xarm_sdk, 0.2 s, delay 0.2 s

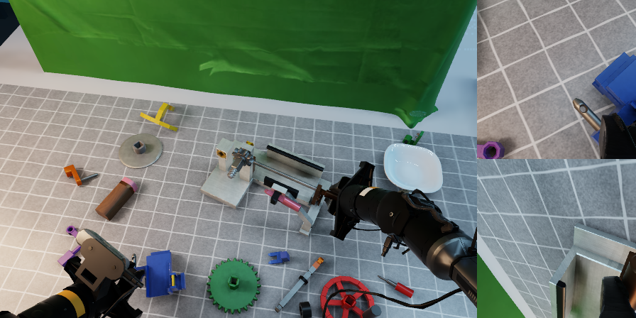R 449 -143 64, 53 27 -81, -84 29 -46, 16. L 241 205 63, 63 -24 -74, -44 -90 -7, 18. Camera 93 -7 661, 57 9 -82, 16 -99 0
right.set_servo_cartesian([449.1, -142.6, 64.3, -150.3, 22.1, -96.8])
right.set_gripper_position(133)
left.set_servo_cartesian([241.1, 204.8, 62.6, -174.5, -41.9, -29.6])
left.set_gripper_position(152)

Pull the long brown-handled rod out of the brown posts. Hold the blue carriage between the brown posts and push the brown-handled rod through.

right.set_servo_cartesian([449.4, -140.7, 65.0, -170.7, 24.0, -104.4])
right.set_gripper_position(0)
left.set_servo_cartesian([241.0, 204.8, 62.7, -174.5, -41.9, -29.5])
left.set_gripper_position(0)
